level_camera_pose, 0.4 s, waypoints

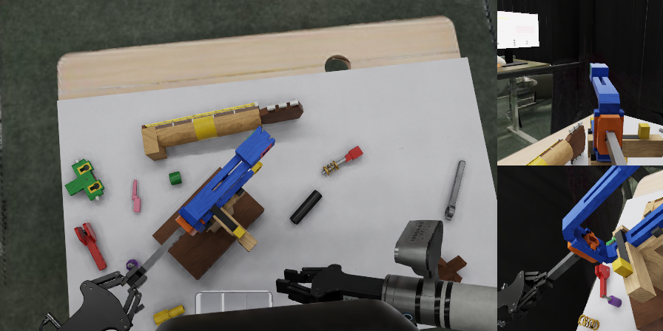R 58 807 -11, -89 45 13, 45 76 46, 22. L -159 802 -6, 66 27 70, 73 -1 -69, 10. Camera 1018, 0 98 19, 100 0 0
R514702247411545513545576546022 L460700249566527570573499431010

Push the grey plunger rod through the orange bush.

L461700249567527570573499431000
